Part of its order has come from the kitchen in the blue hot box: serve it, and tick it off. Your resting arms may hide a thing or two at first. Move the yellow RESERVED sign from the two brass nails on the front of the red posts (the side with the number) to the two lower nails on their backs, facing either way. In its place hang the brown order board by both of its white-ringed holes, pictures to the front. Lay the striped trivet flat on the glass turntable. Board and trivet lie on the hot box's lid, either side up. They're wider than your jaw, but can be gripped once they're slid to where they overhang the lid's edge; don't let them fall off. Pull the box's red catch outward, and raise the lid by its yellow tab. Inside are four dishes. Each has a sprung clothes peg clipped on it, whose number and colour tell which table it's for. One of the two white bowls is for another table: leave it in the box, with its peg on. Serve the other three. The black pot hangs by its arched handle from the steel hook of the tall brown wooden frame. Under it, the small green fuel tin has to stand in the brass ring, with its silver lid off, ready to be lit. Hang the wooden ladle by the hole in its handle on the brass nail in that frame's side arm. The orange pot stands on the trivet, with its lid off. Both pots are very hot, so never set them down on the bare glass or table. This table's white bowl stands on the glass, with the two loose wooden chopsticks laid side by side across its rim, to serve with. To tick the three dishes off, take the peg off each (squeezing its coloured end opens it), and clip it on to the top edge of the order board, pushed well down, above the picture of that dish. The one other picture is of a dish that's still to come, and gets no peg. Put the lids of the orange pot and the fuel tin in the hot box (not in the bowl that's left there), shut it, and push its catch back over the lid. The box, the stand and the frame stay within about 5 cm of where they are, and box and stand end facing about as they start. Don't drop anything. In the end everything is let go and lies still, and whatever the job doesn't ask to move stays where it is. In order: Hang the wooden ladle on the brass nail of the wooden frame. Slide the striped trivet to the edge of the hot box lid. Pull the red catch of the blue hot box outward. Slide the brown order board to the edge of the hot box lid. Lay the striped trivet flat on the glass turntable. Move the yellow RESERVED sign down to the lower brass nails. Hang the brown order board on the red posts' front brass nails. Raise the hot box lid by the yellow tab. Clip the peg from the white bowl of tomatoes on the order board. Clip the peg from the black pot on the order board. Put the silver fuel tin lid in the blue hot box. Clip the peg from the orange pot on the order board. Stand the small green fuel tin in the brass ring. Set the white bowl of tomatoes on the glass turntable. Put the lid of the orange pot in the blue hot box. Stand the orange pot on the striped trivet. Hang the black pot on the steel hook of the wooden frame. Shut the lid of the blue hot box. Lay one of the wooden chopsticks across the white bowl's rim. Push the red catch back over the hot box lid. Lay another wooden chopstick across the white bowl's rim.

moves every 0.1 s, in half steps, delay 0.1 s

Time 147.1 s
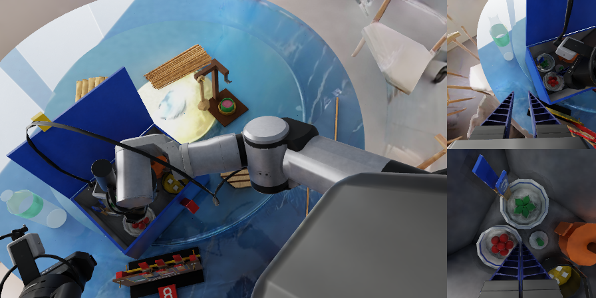C563 R442699304473596504513500599003e521617305 L418665267467579552584500554033e433576175

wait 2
R501472499
R500442500
R493404501
R490384501
R490392504
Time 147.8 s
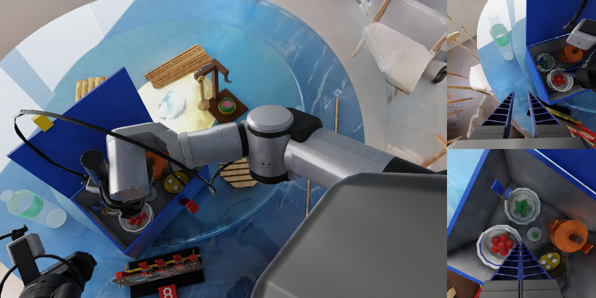C563 R442682304473596504513500599004e521612309 L418665267467579552584500554033e433576175

R494410506
R514438514497500500497
R525456523496500501497
R558480541494500503497e561498564
R579492551492498503497e585508576
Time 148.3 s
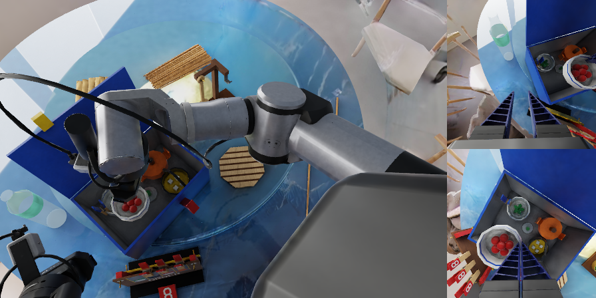C563 R447667309472596501513503599004e528606317 L418665267467579552584500554033e433576175

R599502565492496503497
R605500565490494504497
R608500571490496504497
R608500568490496504497
R608504571493496504497 L513508530
